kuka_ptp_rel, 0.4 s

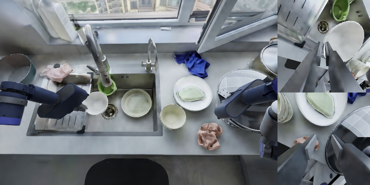R joints 136 -53 -85 -112 43 144 -12, 441 -443 365, 21 -4 -98, 61 -78 16, 33. L joints 10 59 -12 -112 -75 87 -130, 441 153 334, 15 -19 -97, 57 -79 24, 8. Camera 227 -117 965, 42 3 -91, 1 -100 -3

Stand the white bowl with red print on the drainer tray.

R: GRIP(33.9)
L: PTP_REL {A1 9.60, A2 -13.37, A3 -6.65, A4 -4.12, A5 2.54, A6 -0.78, A7 9.57}
L: GRIP(0.0)
